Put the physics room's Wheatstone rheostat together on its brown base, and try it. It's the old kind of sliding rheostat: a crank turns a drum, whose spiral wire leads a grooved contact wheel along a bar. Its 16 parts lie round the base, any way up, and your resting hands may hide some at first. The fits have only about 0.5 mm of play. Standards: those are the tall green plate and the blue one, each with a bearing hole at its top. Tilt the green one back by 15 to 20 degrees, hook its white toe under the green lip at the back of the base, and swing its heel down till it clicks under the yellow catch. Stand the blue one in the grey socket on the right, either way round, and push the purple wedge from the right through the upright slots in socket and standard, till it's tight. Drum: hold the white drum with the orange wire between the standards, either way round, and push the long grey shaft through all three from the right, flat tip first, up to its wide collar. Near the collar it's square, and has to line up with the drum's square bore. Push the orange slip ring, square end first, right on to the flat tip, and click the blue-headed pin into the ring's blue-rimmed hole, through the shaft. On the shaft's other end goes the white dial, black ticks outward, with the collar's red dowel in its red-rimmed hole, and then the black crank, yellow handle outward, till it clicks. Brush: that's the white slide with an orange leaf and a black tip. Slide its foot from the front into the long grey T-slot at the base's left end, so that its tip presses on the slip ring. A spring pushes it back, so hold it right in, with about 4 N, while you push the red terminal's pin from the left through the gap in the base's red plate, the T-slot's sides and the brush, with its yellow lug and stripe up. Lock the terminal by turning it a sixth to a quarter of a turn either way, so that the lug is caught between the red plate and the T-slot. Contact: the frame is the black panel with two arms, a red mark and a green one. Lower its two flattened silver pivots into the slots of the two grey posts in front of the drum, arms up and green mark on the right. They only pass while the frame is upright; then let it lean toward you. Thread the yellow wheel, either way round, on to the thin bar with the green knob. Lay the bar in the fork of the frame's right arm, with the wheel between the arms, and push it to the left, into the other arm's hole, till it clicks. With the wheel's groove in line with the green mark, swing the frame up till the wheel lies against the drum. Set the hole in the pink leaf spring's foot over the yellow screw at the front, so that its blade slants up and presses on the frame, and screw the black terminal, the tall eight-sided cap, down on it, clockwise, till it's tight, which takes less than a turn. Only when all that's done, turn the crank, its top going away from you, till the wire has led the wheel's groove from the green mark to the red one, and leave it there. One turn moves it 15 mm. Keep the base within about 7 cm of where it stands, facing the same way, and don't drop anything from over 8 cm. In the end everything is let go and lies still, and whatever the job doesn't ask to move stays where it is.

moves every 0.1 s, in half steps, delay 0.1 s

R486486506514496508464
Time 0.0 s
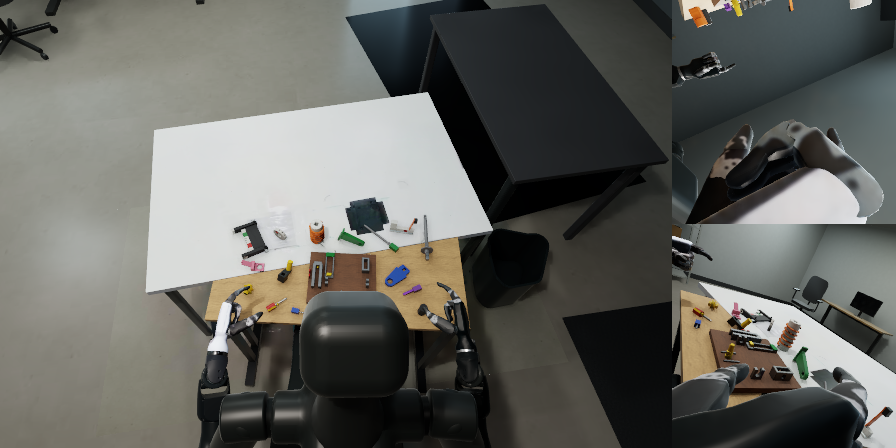C558 R571777354416505554547459578071e589799249 L441779353589478539456471585073e423802248

R472472512526492516464
R469466523530490523483
R471464530529490528500
R491468550511488529500
R509472563492486531500
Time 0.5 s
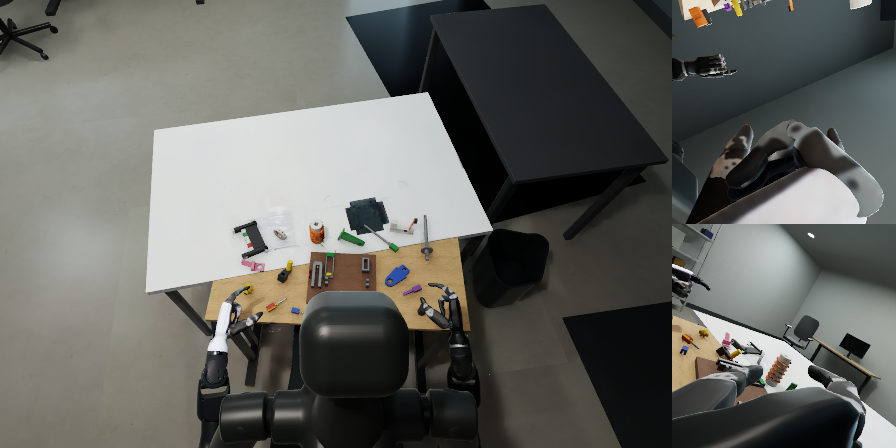C558 R566770359414480546550454574038e586802257 L441779353589478539456471585073e423802248

R523472572479486525500
R527472570476486519500
R523472566475484512500
R514476560473480508500
R498482551476474502500e591450570
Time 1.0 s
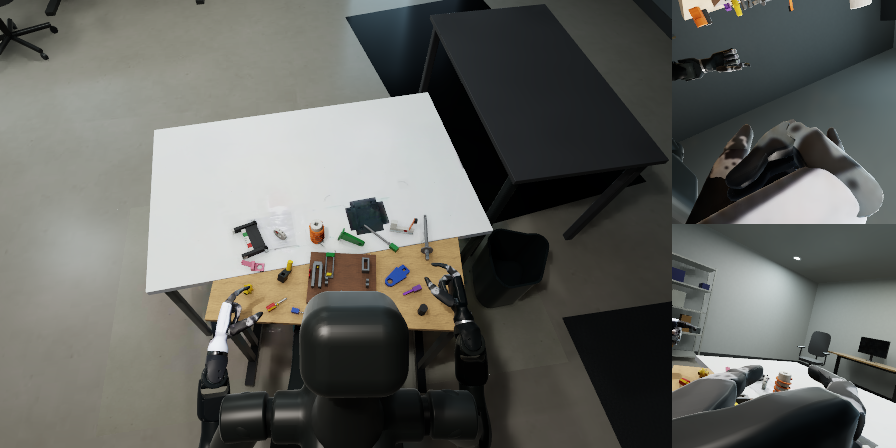C558 R571768373413474542547481586038e594800271 L441779353589478539456471585073e423802248

R487488546479470499500e592440566
R481498540479468493500
R480498539480468492500
R474496536480468492500e564432572
R473496537481468491500e567420575
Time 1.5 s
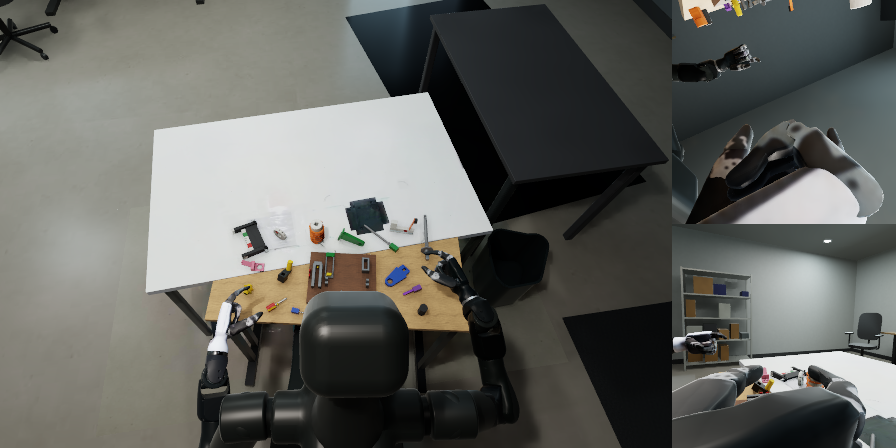C558 R567768381405480523523500597038e610789286 L441779353589478539456471585073e423802248

R475498537481468485500
R478492540483470483500
R474490542483470481500e539400590
R474490542484470479500
R477486544487472476500
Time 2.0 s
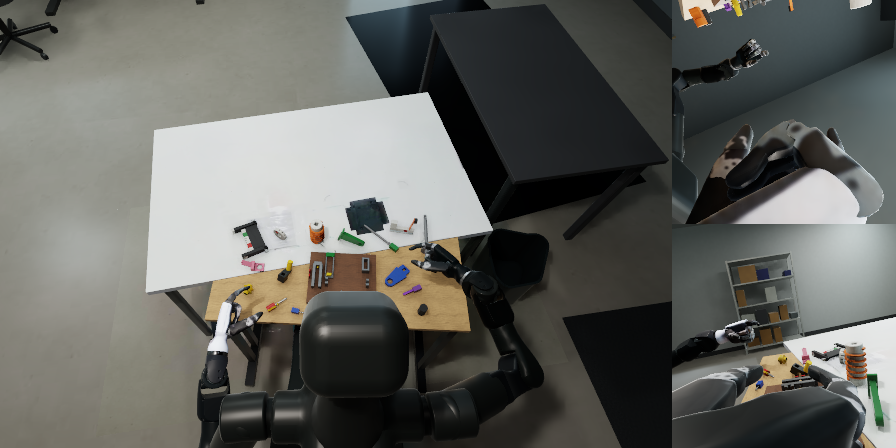C558 R559772388400492499497519598038e620771304 L441779353589478539456471585073e423802248

R473480546490474476500e500400596
R466484548489474473500
R463484550494474472500
R453494552499484477500
R442510550501492484500
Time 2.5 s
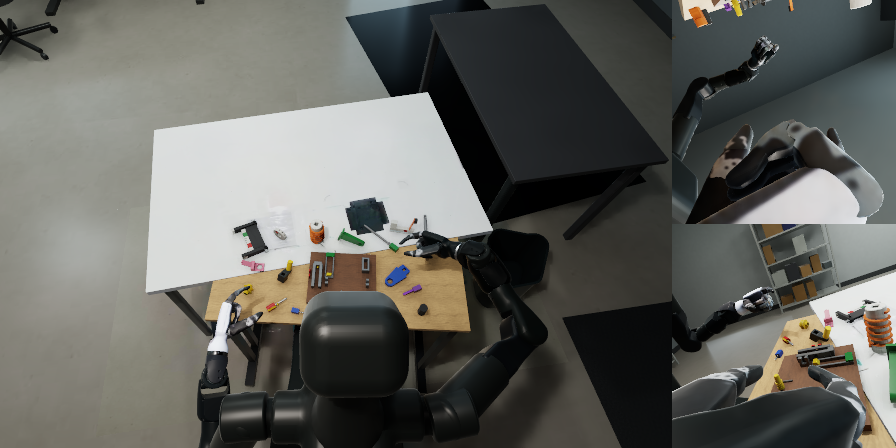C558 R554774396403512478483534593038e619752323 L441779353589478539456471585073e423802248

R436522538501496487500
R437536534503502491500e457492542
R440540531503506494500e461500532
R444536527504506496500
R458522518
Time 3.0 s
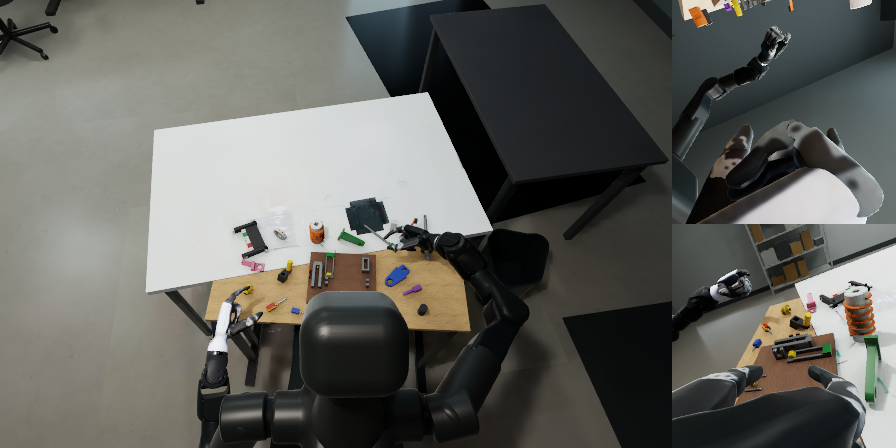C558 R542783405404521480488534593038e610750333 L441779353589478539456471585073e423802248

R464520512503502500500
R469520515504506498500e482492516
R471520513503506497500e483486517
R478518509
R480502509504500498500
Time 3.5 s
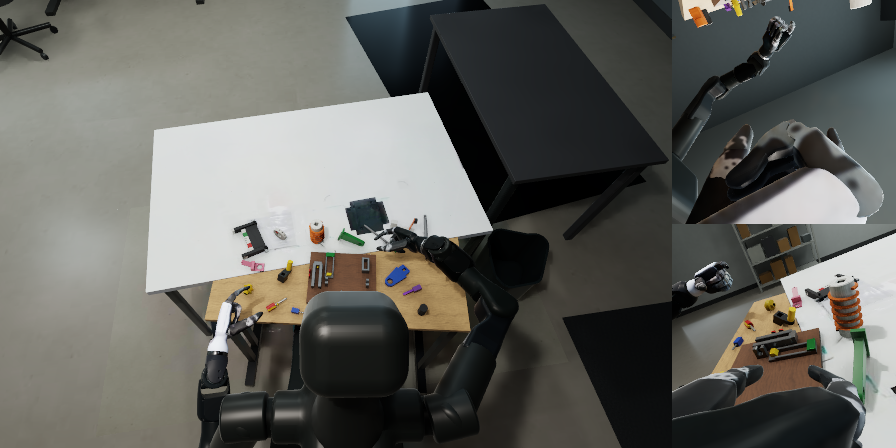C558 R535790407404524484493534594038e605751337 L441779353589478539456471585073e423802248

R483502509
R483504509503502500500e490482513
R483506509503504500500e490476516
R486506509
R486500509504502498500
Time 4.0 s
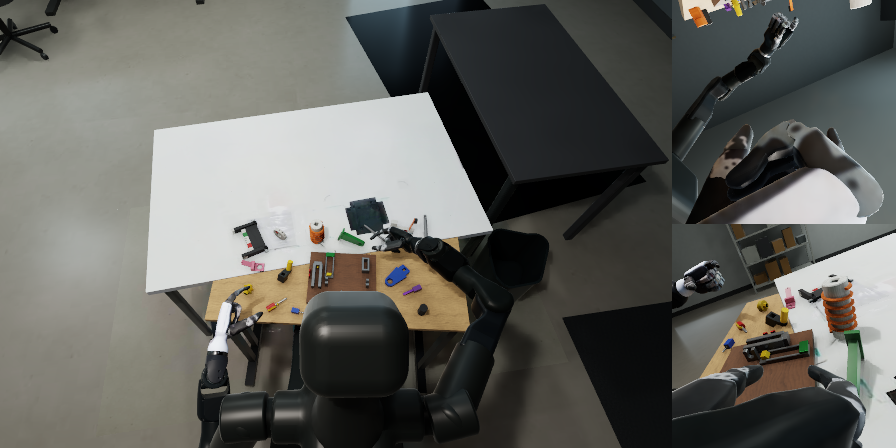C558 R532792409404525487496532595038e603749339 L441779353589478539456471585073e423802248

R489498509
R492500503e495486509
R494498500e496486507
R497496503
R497492506
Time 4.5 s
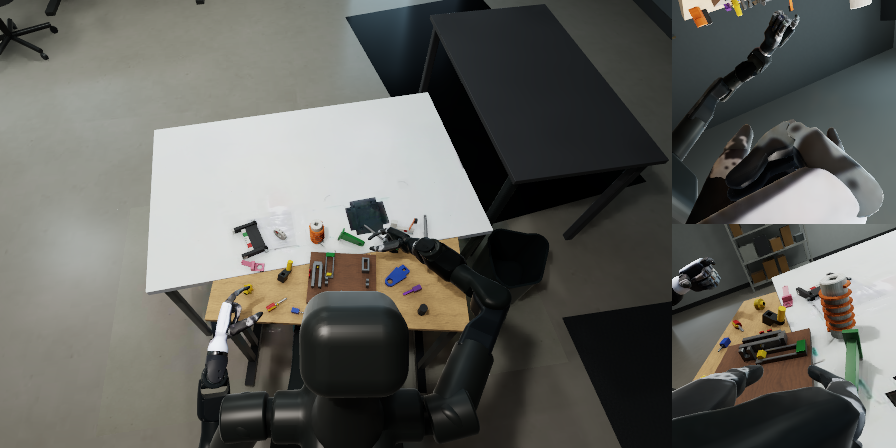C558 R531793410404525488496532595038e602748340 L441779353589478539456471585073e423802248

R499494504
hold
hold
hold
hold
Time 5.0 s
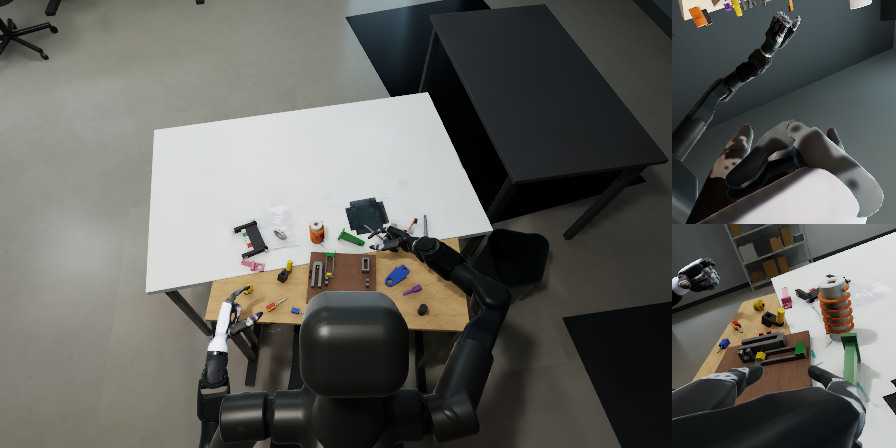C558 R530792410404525488496531595038e601748341 L441779353589478539456471585073e423802248

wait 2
R479518510503506497500
R458536524506512494500
R458534512503508494500
R449538510503508494500
R450550518507514490500e448518520
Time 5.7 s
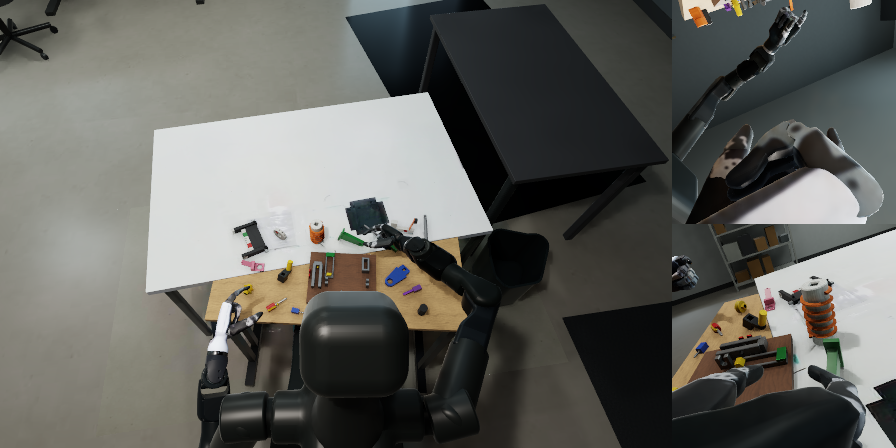C558 R524795415404528497505526596038e595751343 L441779353589478539456471585073e423802248

R454554520507516490500e444518518
R462544514511514483500
R479530519516516477500
R495524520518516473500
R503526517516516471500
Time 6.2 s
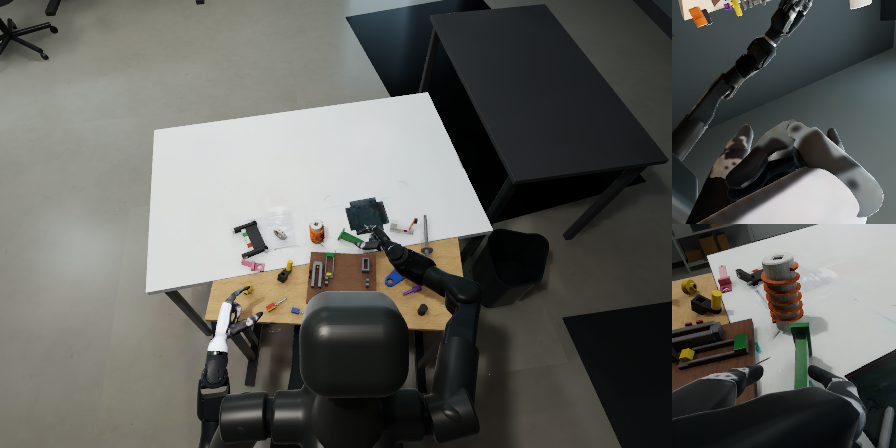C558 R521805421410541516523514596038e586754346 L441779353589478539456471585073e423802248

R499518507509508481500e475486515
R483516503504502490500e469484515
R482510510505502491500
R482508513507504493500
R482510508504502493500
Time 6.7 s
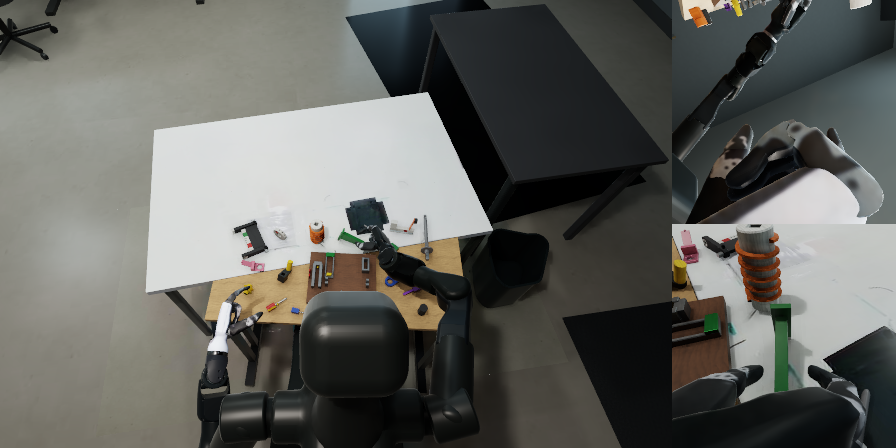C558 R521810424418551526532504595038e580753348 L441779353589478539456471585073e423802248

R487510502e478492509
R487508502e479490508
R487504505
R483504506
R484508502
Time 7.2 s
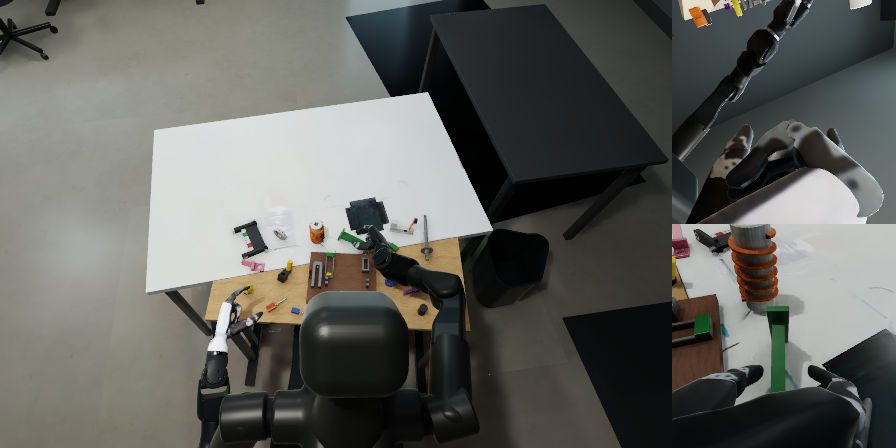C558 R518811426420553527533501594038e575753349 L441779353589478539456471585073e423802248

R490506499
R494504497
R499504499
R499504499
R499504499
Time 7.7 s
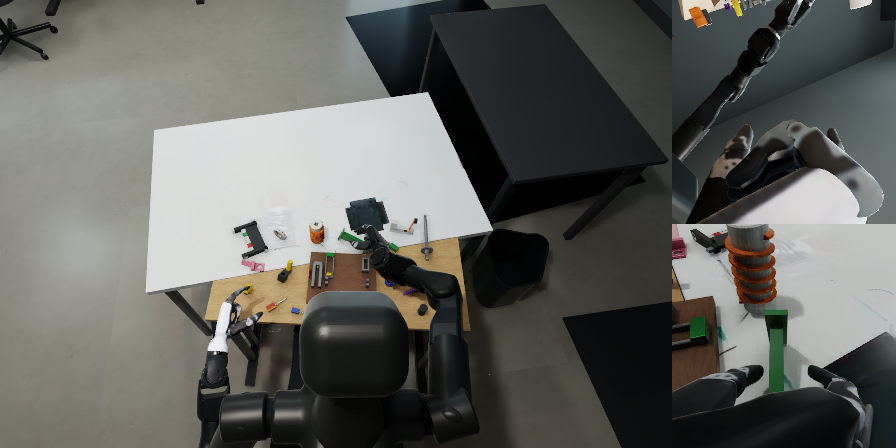C558 R517812426420553528533501594038e574753349 L441779353589478539456471585073e423802248

R499502499
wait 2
R501502499500502500464
R501502499500502500464
R499502499500500500488
R500500500500500500494
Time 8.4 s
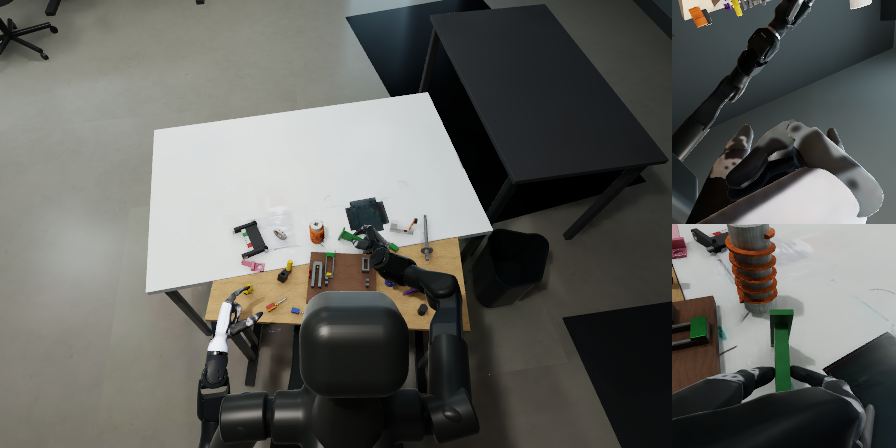C558 R517812426420553527533501594011e574753349 L441779353589478539456471585073e423802248

R500500500500500500494
R500500500500500500494
R500482500
R501464499
R501452499
R507444507
R506458508
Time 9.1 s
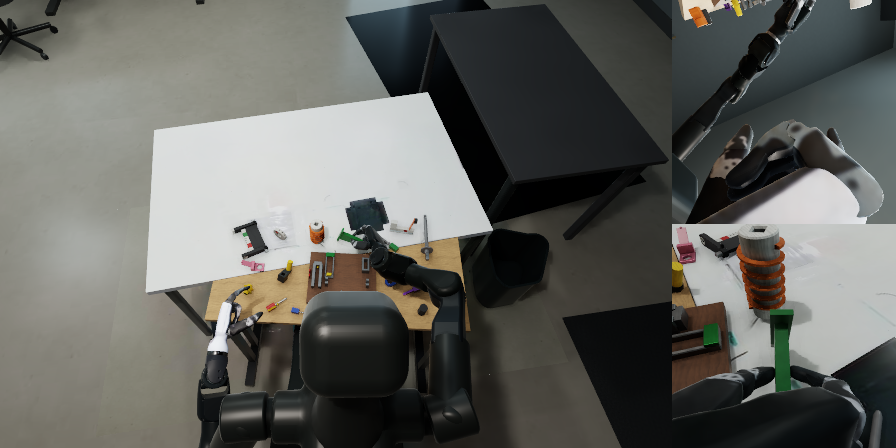C558 R516808424420554526532502595011e575751350 L441779353589478539456471585073e423802248

R504476507e502476507
R503492503e499484504
R500492503
R499492504
R500494503
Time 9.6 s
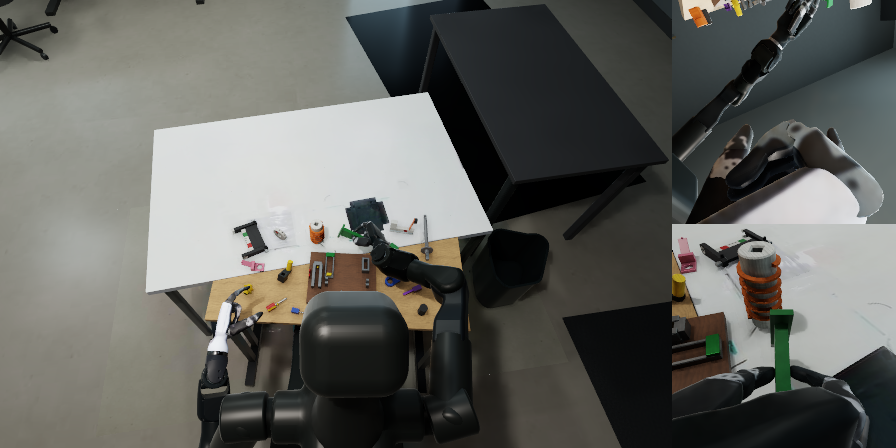C558 R516804425420553526532502595011e576747351 L441779353589478539456471585073e423802248

R503496503
R501496501
hold
hold
hold
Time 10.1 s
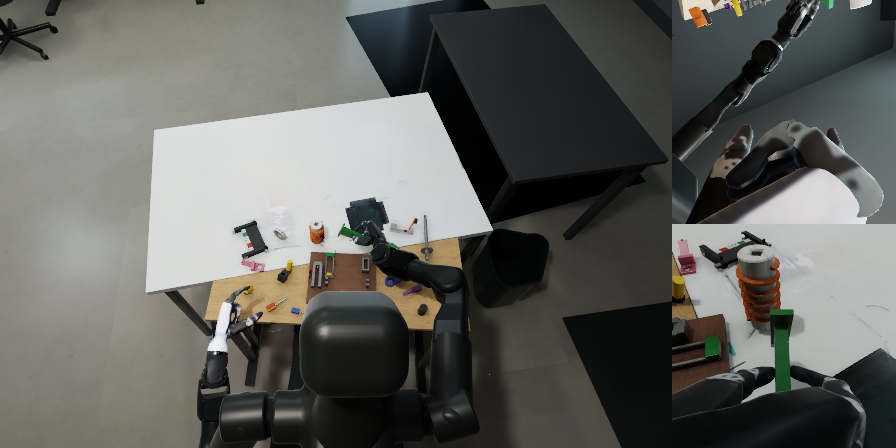C558 R517804425419553527532501595011e577745351 L441779353589478539456471585073e423802248

hold
R493466487497496497494
R484430476494490494494
R478394471493484493494
R478370474494484492494
R478374476500478494494e510376504
R474386478506472497494e507384498
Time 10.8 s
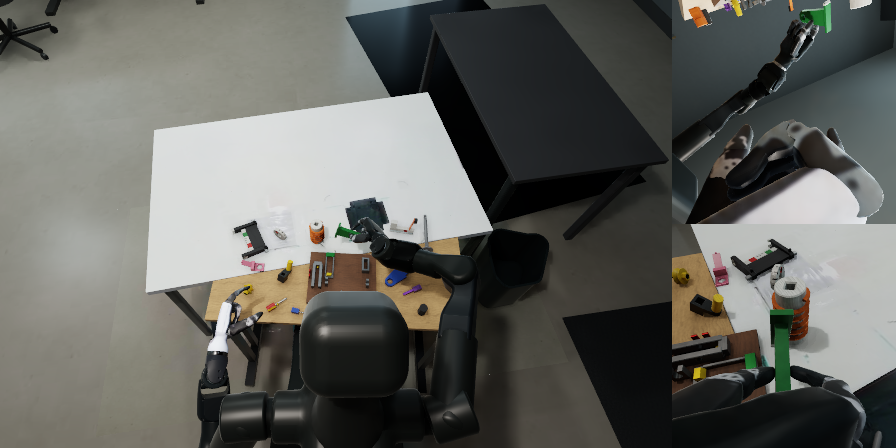C558 R513788418420558515523508597011e580732353 L441779353589478539456471585073e423802248

R481420488516468501494
R487448496520466505494
R493478496521466507494
R498496493519468507494e514504497
R498498496519470507494e511510497
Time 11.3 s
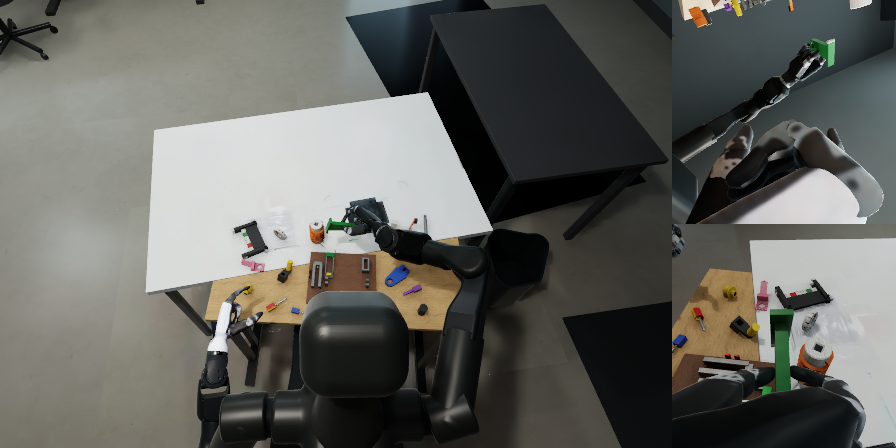C558 R506772415416554498494493600011e583719352 L441779353589478539456471585073e423802248

R496498496520470502494
R494494497521470504494
R493496496523470502494
R494500494524472501494
R491502492524474501494e507544498
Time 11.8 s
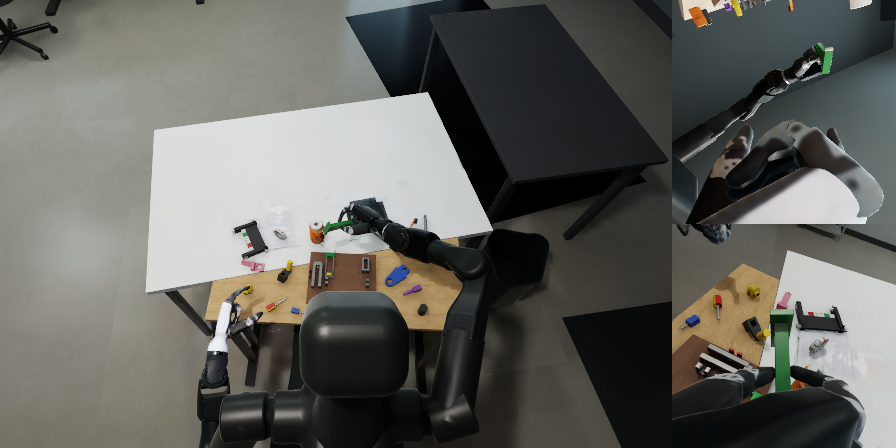C558 R504768413416553486468473591011e585722352 L441779353589478539456471585073e423802248

R490506485525474497494e510546496
R494510480525476499494
R498514476527478495494
R498516473530480492494
R496512472531480491494e515528493
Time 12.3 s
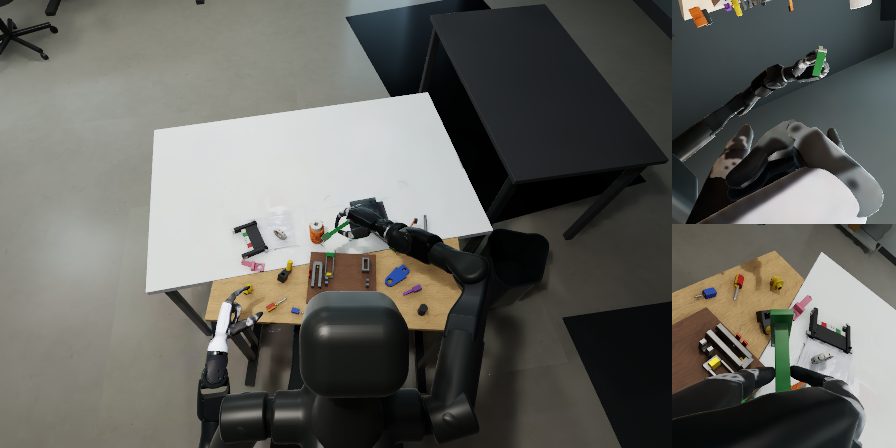C558 R502769409423561482447454571011e586728351 L441779353589478539456471585073e423802248

R496512469531480491494e520530491
R498512470530484492494
R504516470529486489494
R501512470531484488494
R501510470532484489494e515508493
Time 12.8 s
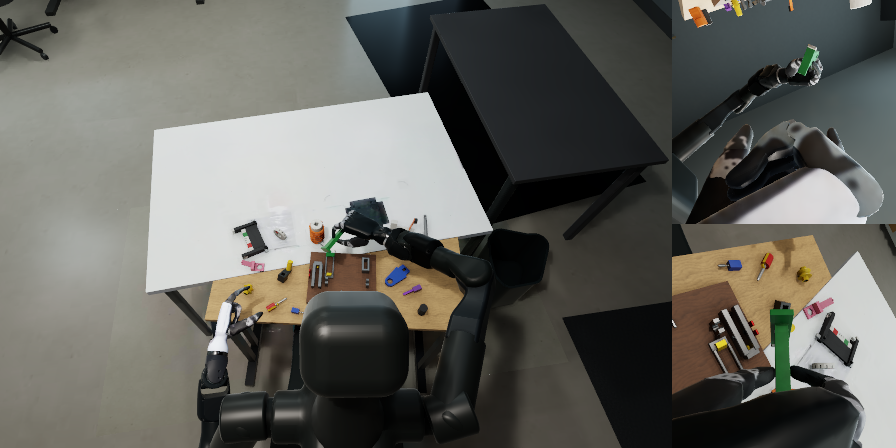C558 R500771400432573489430442542011e589731350 L441779353589478539456471585073e423802248

R499508472534486488494e515508493
R498504470532488489494
R499508472529488489494
R499506477525490491494
R500506483521494492494
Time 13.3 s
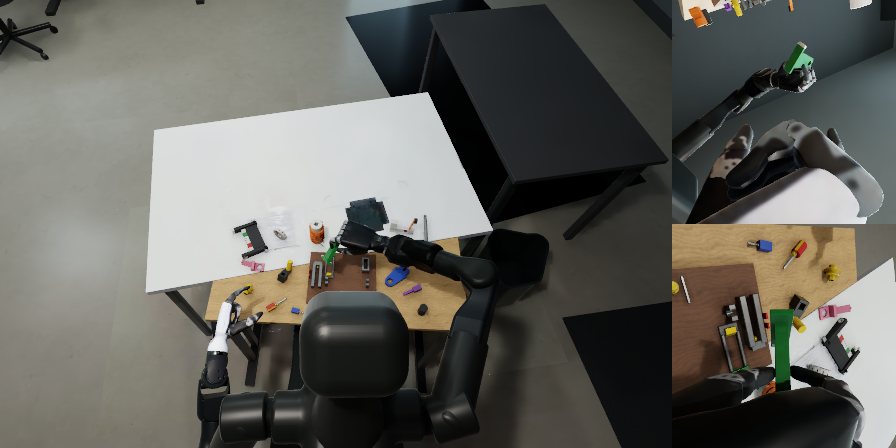C558 R500772393440580501421441518011e591731349 L441779353589478539456471585073e423802248

R500502492513496495494
R500500492511496497494
R500502492515496495494
R500502489517496494494
R500502486517496494494
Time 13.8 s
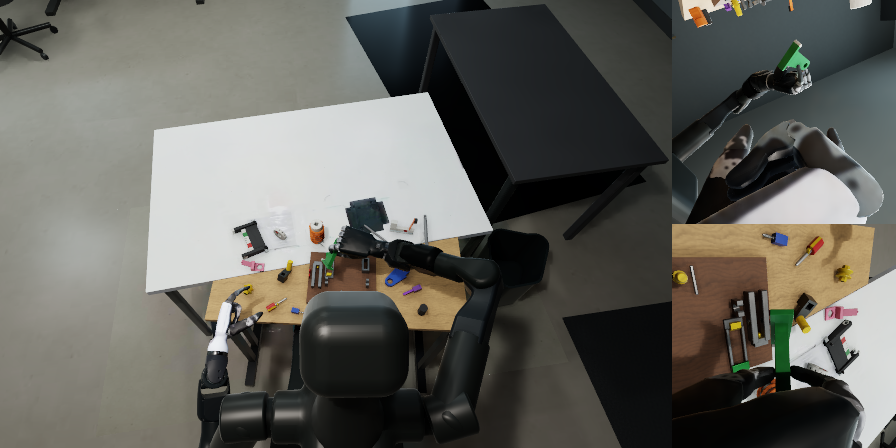C558 R499774390444583510418444506011e592730349 L441779353589478539456471585073e423802248

R500500492514496497494
R500500497507498498494
Re496490502
R502500504
hold
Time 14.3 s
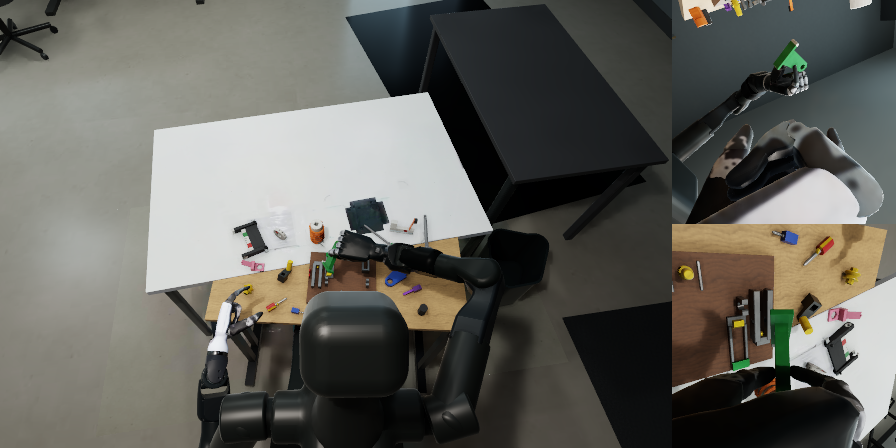C558 R499774388446583513416445501011e593729348 L441779353589478539456471585073e423802248

R499496504
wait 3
R498502487515496495494
R497504475529492489494
R495506462534488488494
R496506463535488486494
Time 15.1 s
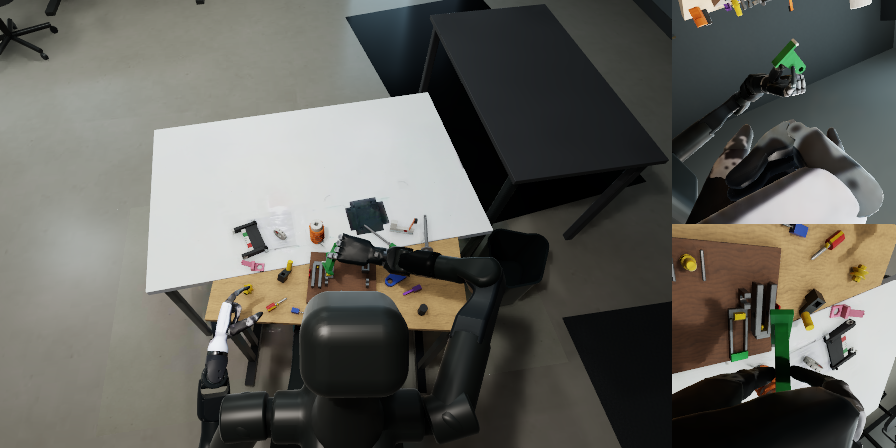C558 R499774386448583523414449491011e593727349 L441779353589478539456471585073e423802248

R498508465536490488494
R498506465536490488494
R496508463535492489494
R496508463535492489494e517528491
R496508463535492489494e521538490
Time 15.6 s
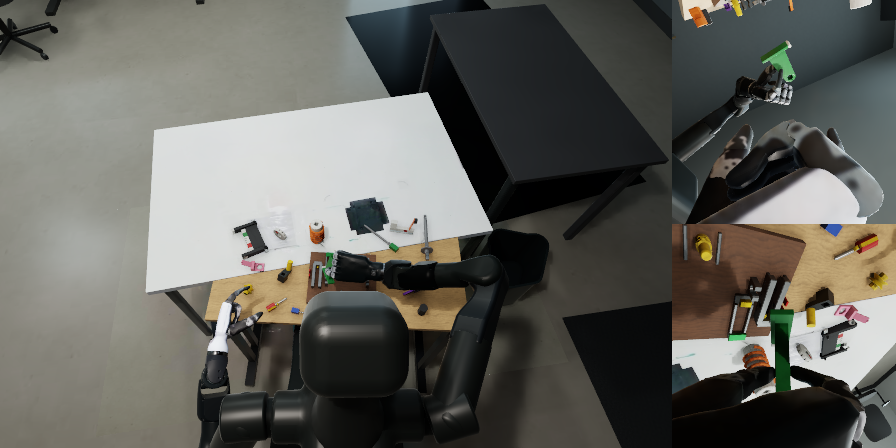C558 R498775378455576547411466469011e594726348 L441779353589478539456471585073e423802248

R499512463532494492494
R500516462534496491494
R498514462534496491494e511542491
R493514461534496491494e512556487
R495520462532496495494
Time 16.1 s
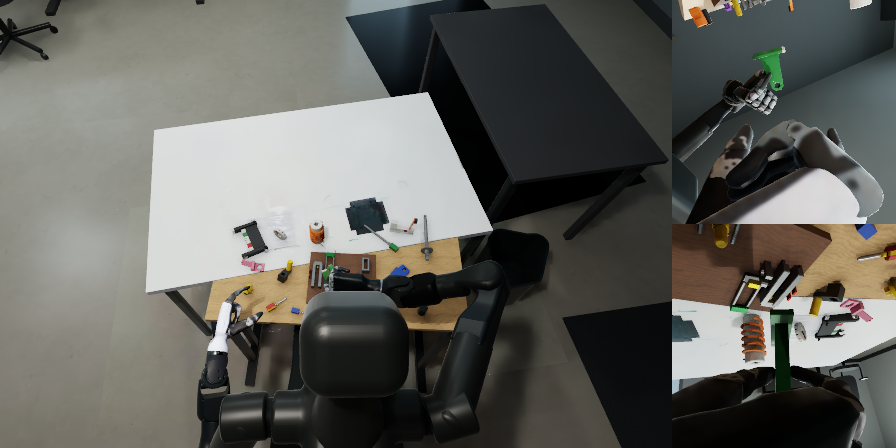C558 R497776371459560569411488456011e595733347 L441779353589478539456471585073e423802248

R475534474524500501494
R457544490517504505494
R444548510499510510494e459612488
R441548524482514516494e458618480
R451542528479514519494
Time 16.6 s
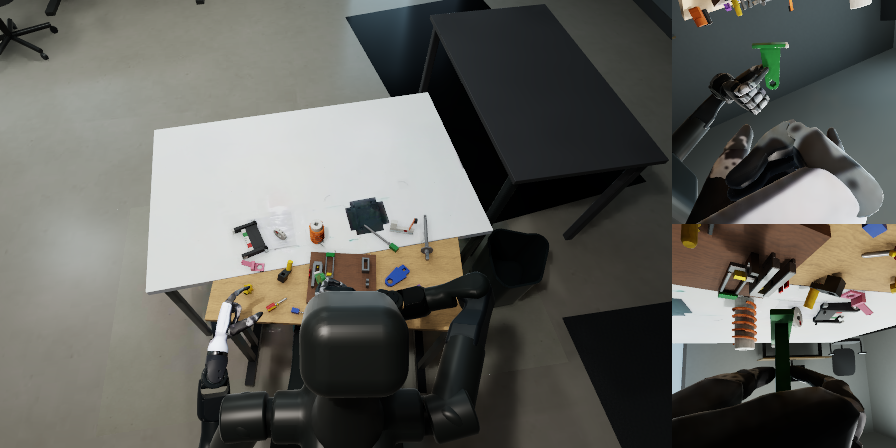C558 R489782370460547579409493458011e591748346 L441779353589478539456471585073e423802248

R450546527478516518494
R444542530476520519494
R454528522483514515494e453584469
R451530520483516515494e448592459
R450538527476524519494
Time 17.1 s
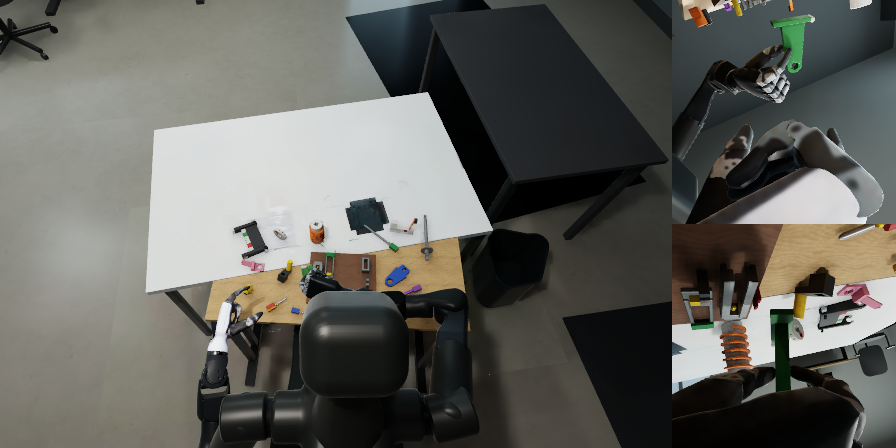C558 R479788379464553577407475473011e579766342 L441779353589478539456471585073e423802248

R447548524473528511494
R447542513477526501494e417560468
R460522501487514499494e444548469
R476518485491510486494
R490526479494510469494
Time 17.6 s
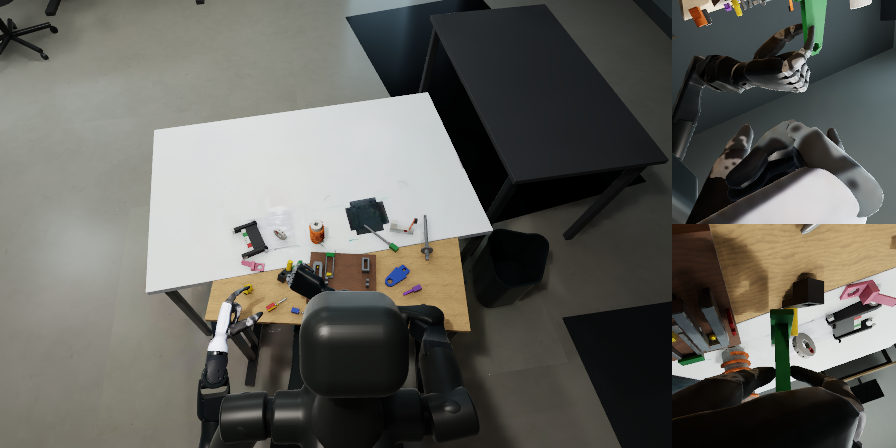C558 R470796384478563574404471496011e565779336 L441779353589478539456471585073e423802248

R491522480498506468494
R487512482501502473494
R491512483501500476494
R491512489501500484494
R493510493501498493494e490508493
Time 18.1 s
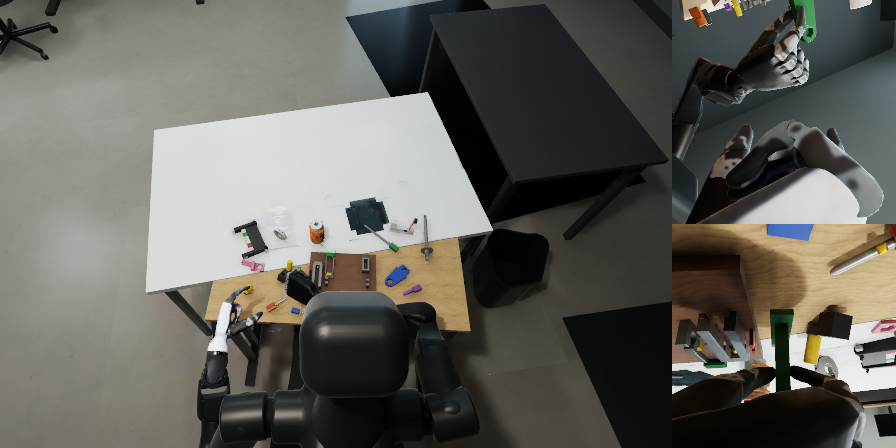C558 R470802382498568573400493503011e560777337 L441779353589478539456471585073e423802248

R496516496e494512489
R498520496
R501522496
R500516497500500497494
R500510497
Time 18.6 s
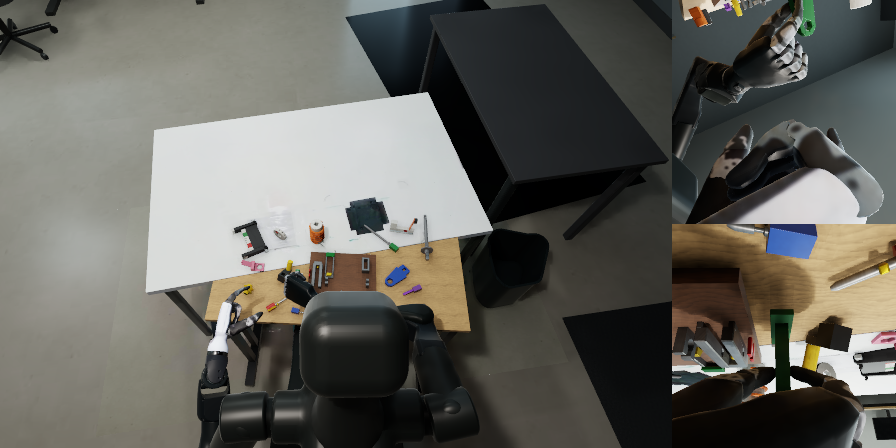C558 R469804381499568573400496503011e559778336 L441779353589478539456471585073e423802248

R499504499
R500502497
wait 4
R499504499
R498506496
R496508493
R496508493
R494508494499500499494
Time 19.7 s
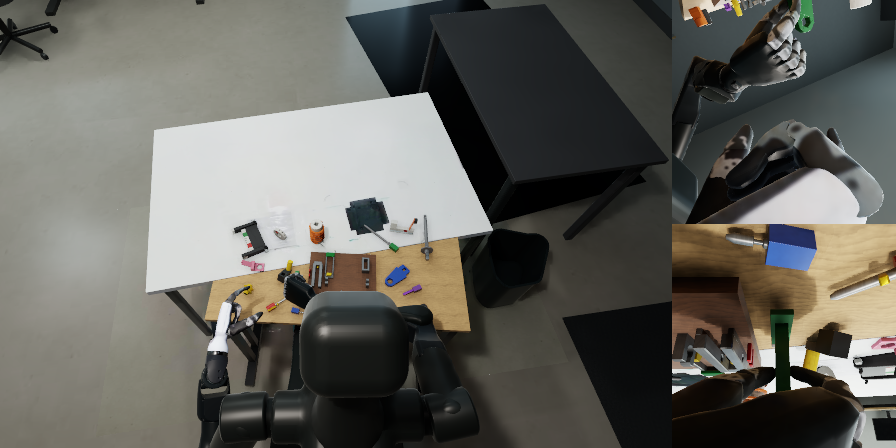C558 R469806380500568574400497502011e558779336 L441779353589478539456471585073e423802248

R496506496
R496506496
R497508497
R500508500
R500508500
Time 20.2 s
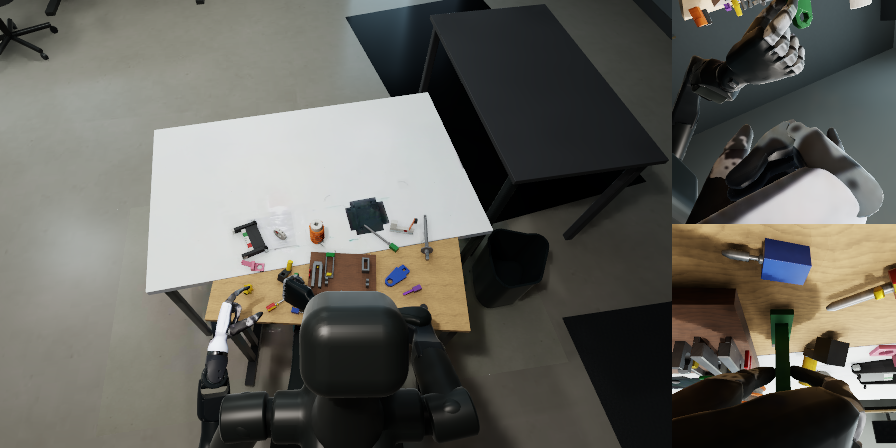C558 R468808380500568573400498502011e557780335 L441779353589478539456471585073e423802248

R500508500
R500510500
R501512499
R501514499
R500500500500500500494
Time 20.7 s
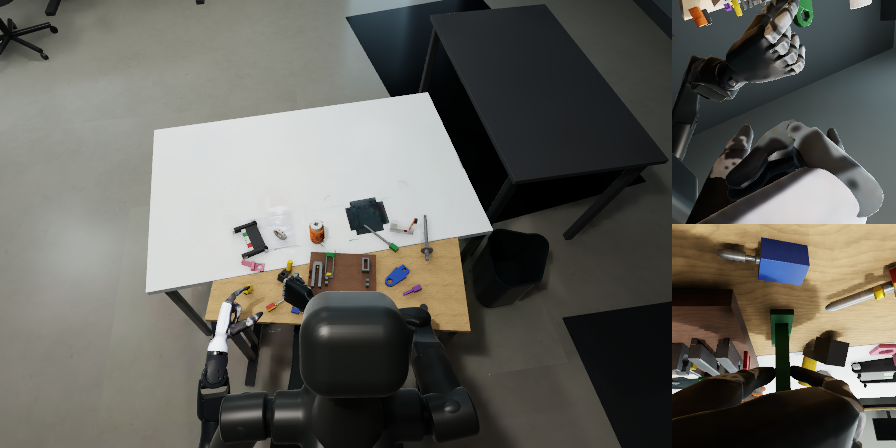C558 R468808380500567574400497503011e557780335 L441779353589478539456471585073e423802248

hold
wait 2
R500502500500500500524
R500502500500500500524
R499502499500500500514
hold
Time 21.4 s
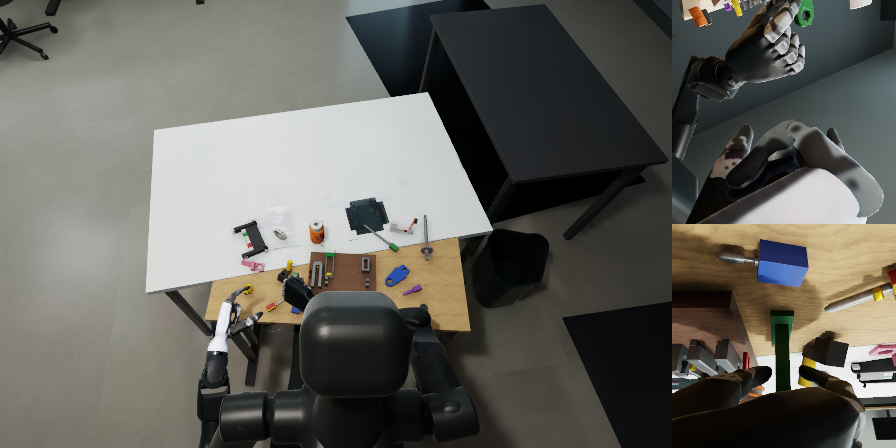C558 R468808380500567574400497502024e557780335 L441779353589478539456471585073e423802248

hold
hold
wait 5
R508486486499500501500 L507506507503502517463
R515474473497502503500 L513510512508504532463
R536468468492506512500 L519510515509504537482
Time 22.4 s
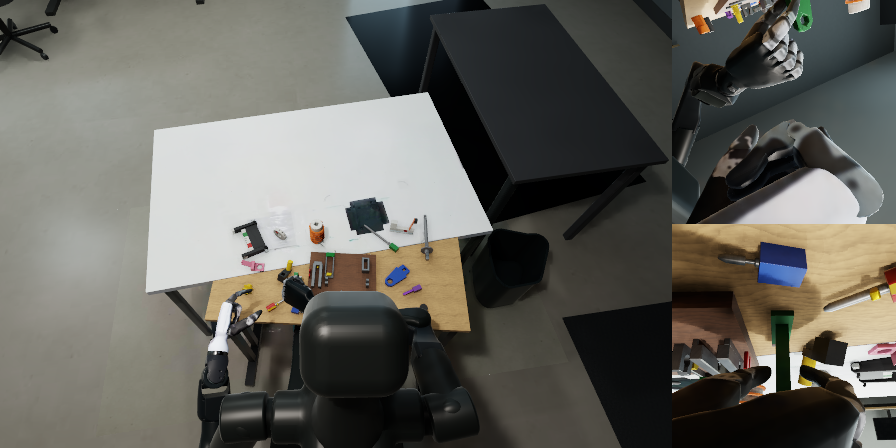C558 R468805377499568574400495503024e559781334 L442780354591486538459465584039e422802249

R560474474486512517500 L516508515509504534500
R559486484488512516500 L513504512508504524500
R566490488486514517500 L510504512508504524500
R573488487484516520500 L512506514509504528500
R568488487485514519500 L512504511509506525500
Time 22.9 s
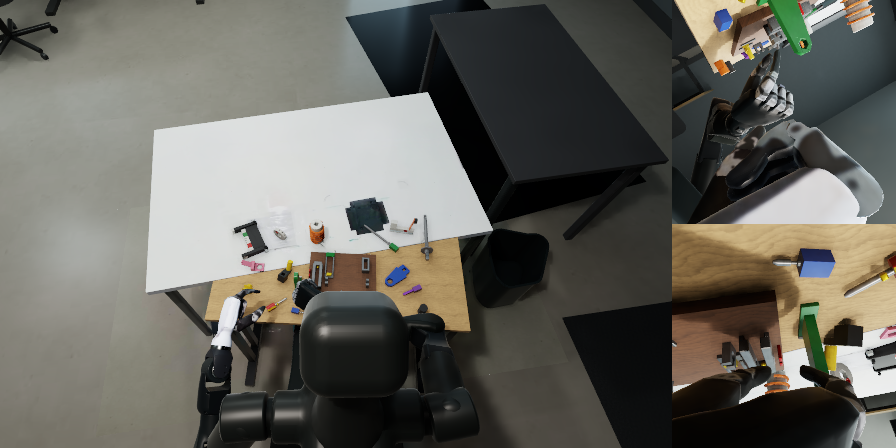C558 R479801372495573568402484511024e568784330 L445783356593505536471453583039e419802252

R572492488485514516500 L512504511509506525500
R575488485482516519500e557530446 L512506514511504529500
R569488488485514519500e548532444 L510504512509504525500
R570494484485514519500 L510504512510504524500
R574494480482516519500 L512506514512506528500
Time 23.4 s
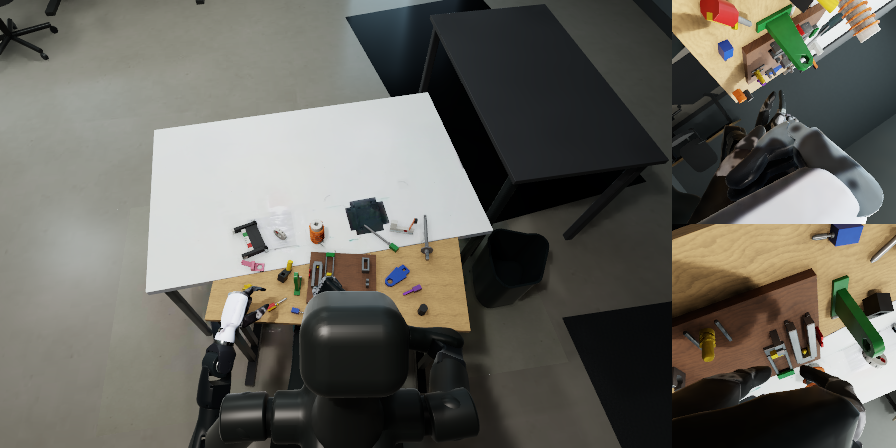C558 R494796370490580560408470525024e580789321 L448785358591523534486442580039e416801256

R566492483483514517500 L512504511510506524500
R570488487485514519500e542520441 L510502512513506524500
R575486485484516520500e542522432 L510504512513506527500
R568492484486514517500 L510506512510504524500
R566492480485514516500 L510504512513504524500e472486518
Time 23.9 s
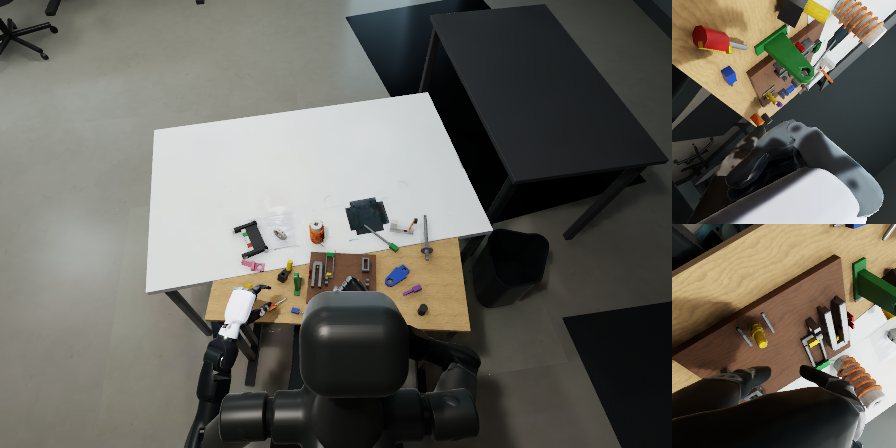C558 R510793365482585550418459540025e591793308 L451787361585541533504433574039e413800260

R573488481484516520500 L513504512513506527500e465482519
R566486486486514517500e528512438 L510506510510508524500
R570490487485514516500e524516432 L509504511512506525500
R570488481484516520500 L510506512515506528500
R563490483486514517500 L510504510512508522500e467480521
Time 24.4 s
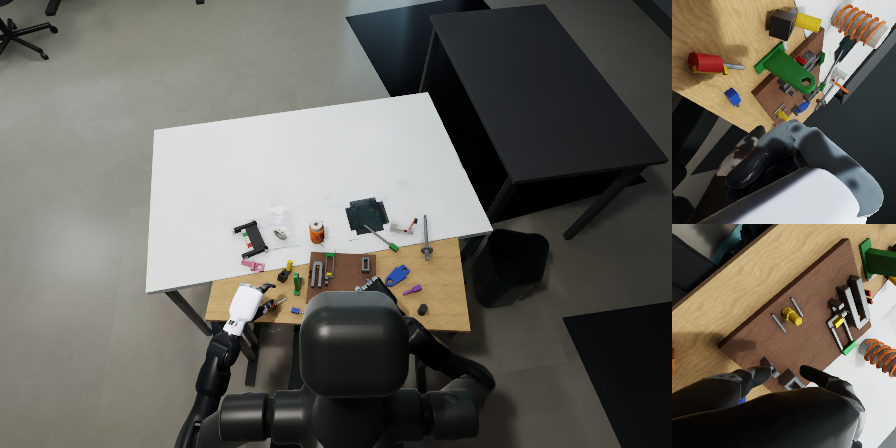C558 R525788362473587541431452554025e598794297 L453789363576555535523428565039e408798264

R569490483486514517500 L509504511512508522500e460474525
R575484483485516519500e524502437 L506506514513506529500
R569484486488516516500e510508440 L506504511513506524500
R565488481486514517500 L509502511515508522500
R566488480484514520500 L510506512513508527500e467474529
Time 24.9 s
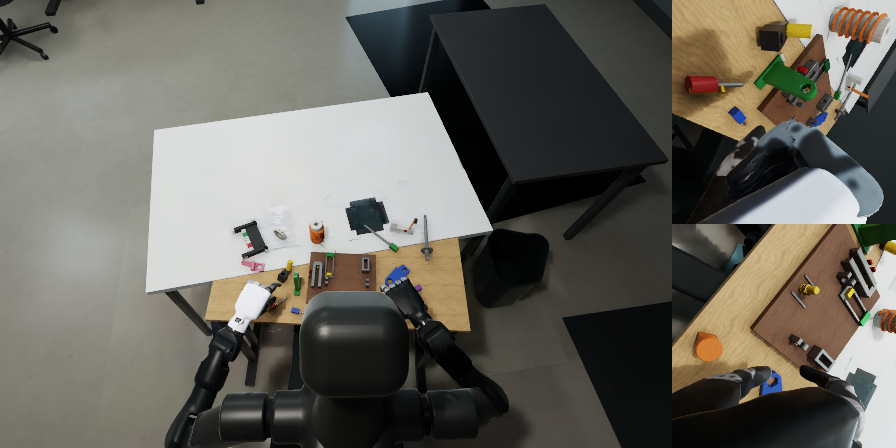C558 R539785358463586534445450567025e604794285 L456790366566565537540428556039e403794268

R566488486488514516500e513498452 L512504511512506522500e464472529
R570486487489516514500e506502450 L507502513515508525500
R567486481485516519500 L507502513516508526500
R560488483486514517500 L507504513513508524500
R568486484486514514500e512492462 L512504511513508524500e478478529
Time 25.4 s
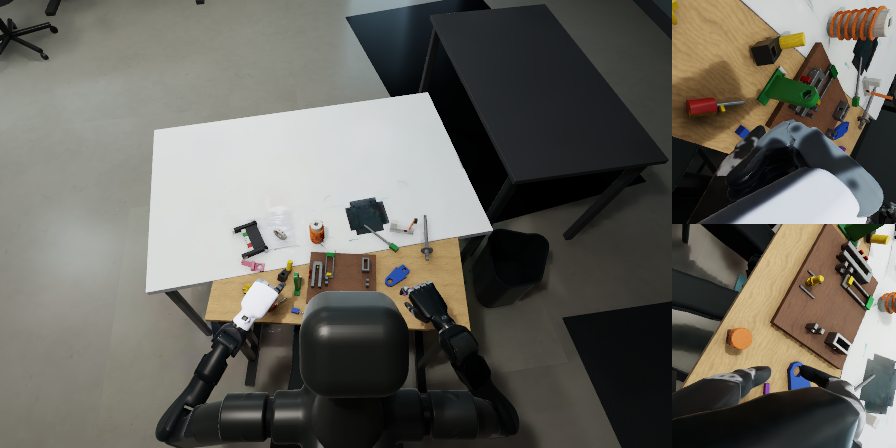C558 R553782356453583529460451578025e608792276 L458792368555573541556432546039e398791273

R573484484485516519500e506496462 L510504512515508525500e475474532
R565486487488516516500 L506502511513508524500
R563490486488514516500 L506500514513508524500
R569486483483514517500e512488470 L509504514515510525500
R570488487486516514500e505494480 L509502511513508521500
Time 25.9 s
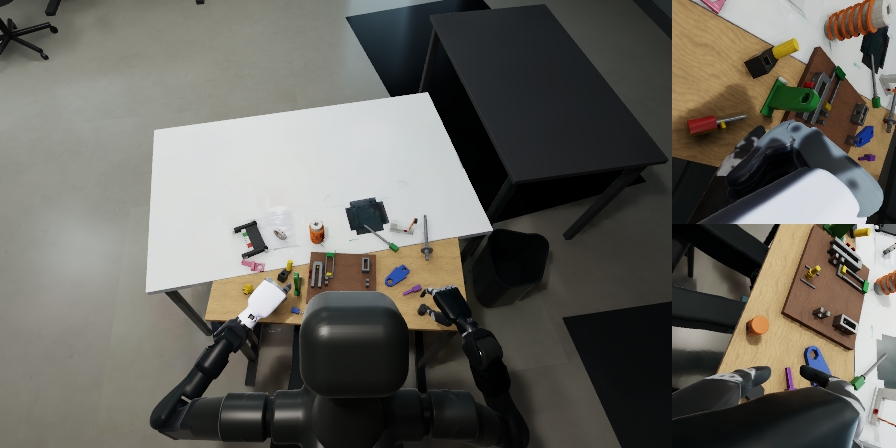C558 R567778352443579525476455586025e611790268 L460794370542578546572440535039e395787279

R566484488486516517500 L509502511513508524500e485478530
R568484484484516520500 L512504511516510526500e482476533
R565486487486514514500 L509502511513508524500
R562488487488514513500 L507500515515508525500
R556488487488512516500 L510502515516510526500
